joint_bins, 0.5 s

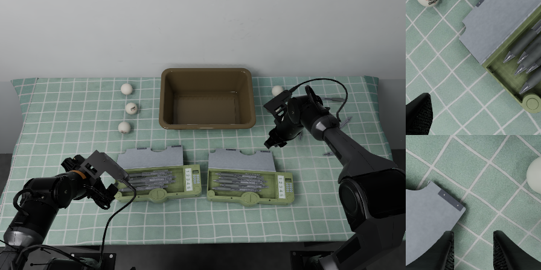R joints 10 104 -70 0 55 -24, 352 -230 93, 6 1 -100, 60 -80 3, 27. L joints -3 62 -33 -9 40 44, 229 259 153, 47 -10 -88, -62 -74 -25, 79. Camera 4 12 871, 42 -2 -91, -2 -100 1

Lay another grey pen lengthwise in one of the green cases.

101 152 91 128 137 173 71 151 80 156 137 110 82 255
